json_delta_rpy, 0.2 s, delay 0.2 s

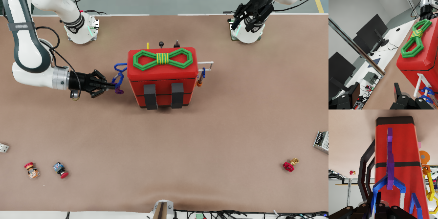R 481 -217 264, -5 90 -43, -100 -5 1, 8. L 340 294 462, 75 -57 -33, -64 -49 -59, 62. Camera 863 31 1039, -33 -2 -94, -1 100 -2

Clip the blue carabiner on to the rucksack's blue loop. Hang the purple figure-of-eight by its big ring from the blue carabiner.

{"right": {"position": {"x": -0.4, "y": -0.2, "z": -0.1}, "grip": 0.00}, "left": {"grip": 0.70}}
